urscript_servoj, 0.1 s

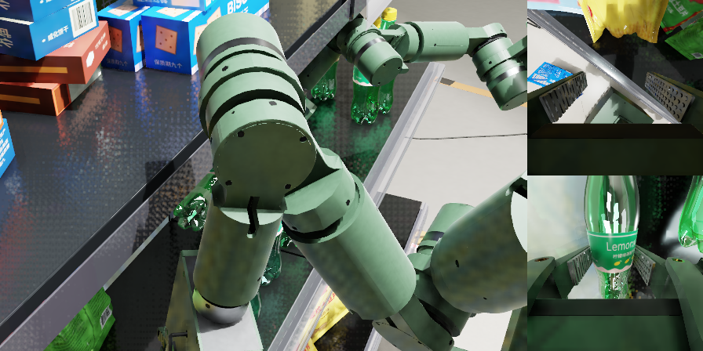R joints 133 -93 32 76 16 -71 -36, 569 -107 61, 53 26 -81, -83 -1 -55, 57. L joints -112 -121 92 -140 49 139 -5, 335 422 170, 24 -1 -97, 60 -79 16, 85. Camera 131 705 685, 33 -77 -55, -92 -40 0
servoj([2.3208, -1.6189, 0.5614, 1.3303, 0.2730, -1.2390, -0.6232]) # right
rq_move(84) # right
servoj([-1.9566, -2.1133, 1.6134, -2.4368, 0.8598, 2.4272, -0.0840]) # left
rq_move(0) # left

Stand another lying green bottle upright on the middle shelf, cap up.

servoj([2.2444, -1.5625, 0.5642, 1.4379, 0.1930, -1.1857, -0.5971]) # right
rq_move(99) # right
